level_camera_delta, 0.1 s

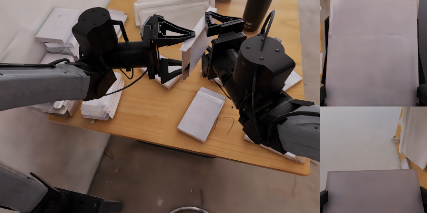R 79 323 348, -27 7 96, 0 100 -7, 86. L 27 321 296, 100 2 1, 2 -100 7, 86. Camera 546, -9 88 46, 100 10 0

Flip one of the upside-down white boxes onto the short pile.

R500500500500500500512 L500498499501501500498
